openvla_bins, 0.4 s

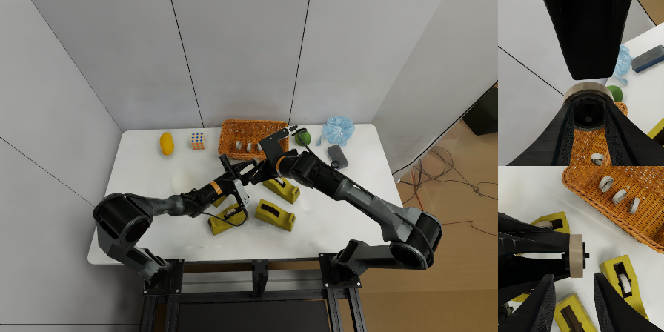R 44 -4 809, -39 -4 92, 80 -52 31, 29. L 11 0 848, 79 -52 33, 44 85 27, 23. Camera 974, -2 -52 -86

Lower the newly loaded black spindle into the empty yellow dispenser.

127 129 129 128 128 127 72 128 128 128 128 128 128 0
